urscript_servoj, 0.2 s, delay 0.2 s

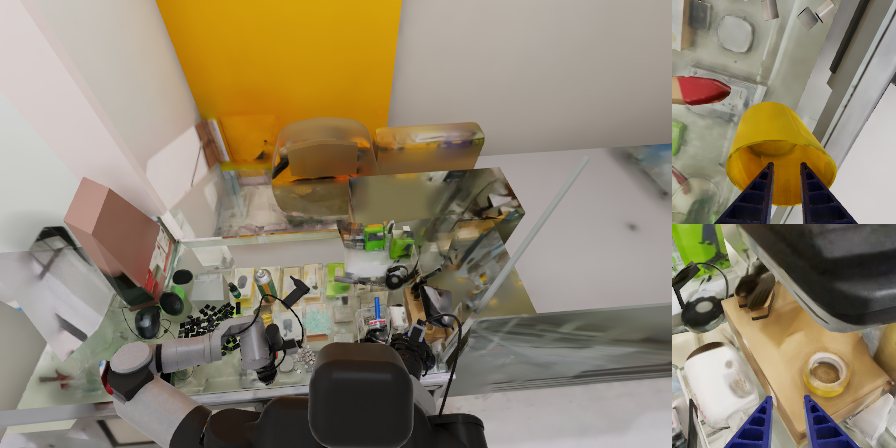R joints 0 -23 41 -143 43 93 -32, 350 -234 124, 81 -36 -47, -41 -91 0, 22. L joints -55 79 -64 -135 72 79 82, 237 244 59, 0 0 -100, -90 -43 0, 20. Camera -42 -3 1177, 62 3 -78, 2 -100 -2
servoj([-0.0076, -0.4093, 0.7137, -2.4987, 0.7555, 1.6207, -0.5590]) # right
rq_move(200) # right
servoj([-0.9605, 1.3830, -1.1134, -2.3571, 1.2504, 1.3780, 1.4241]) # left
rq_move(207) # left

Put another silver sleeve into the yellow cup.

servoj([-1.0702, 1.2062, -1.0513, -2.3655, 1.3046, 1.5290, 0.8062]) # left
rq_move(206) # left
